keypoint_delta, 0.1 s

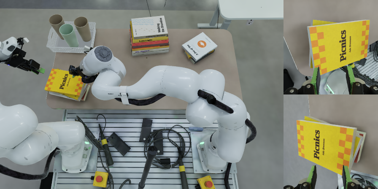R -329 964 516, -53 83 17, 83 55 -7, 46. L -535 960 548, 52 85 0, 84 -51 -19, 45. Camera 1171, 0 92 40, 100 0 0

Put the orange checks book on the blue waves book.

R500505500496497501503503500 L500505502504497498497502500
